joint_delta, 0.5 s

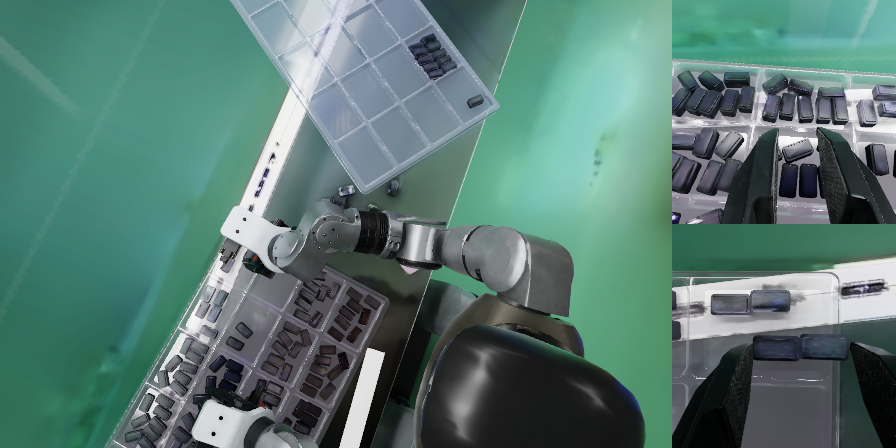R joints -39 -9 7 5 71 64 -65, 344 -88 47, 54 -3 -84, -10 -99 -3, 53. L joints -10 16 3 -38 -31 69 19, 314 146 94, 84 -5 -54, -5 -100 1, 20. Camera 169 2 881, 8 -20 -98, -93 -36 0

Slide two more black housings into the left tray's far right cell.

R481526524517480477519494 L500501500500499500500499
